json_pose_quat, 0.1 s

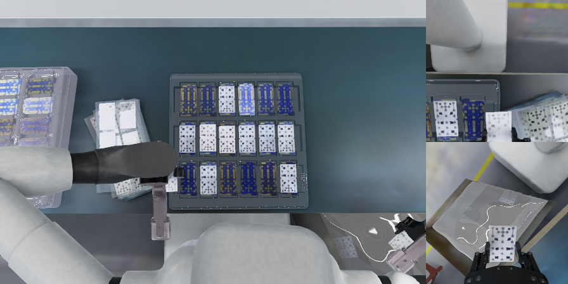R 74 -436 74, -23 5 -97, 77 61 -16, 43. L 238 174 54, 0 0 -100, -5 100 0, 43. Camera 131 55 1137, 18 0 -98, 0 -100 0
{"right": {"position": [0.074, -0.436, 0.074], "rotation": [0.114, -0.438, -0.891, 0.031], "gripper": 0.043}, "left": {"position": [0.238, 0.174, 0.054], "rotation": [0.001, 0.023, -1.000, -0.001], "gripper": 0.043}}

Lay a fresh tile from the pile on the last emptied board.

{"right": {"position": [0.066, -0.443, 0.073], "rotation": [0.117, -0.446, -0.887, 0.035], "gripper": 0.036}, "left": {"position": [0.237, 0.171, 0.055], "rotation": [0.001, 0.022, -1.000, 0.000], "gripper": 0.036}}
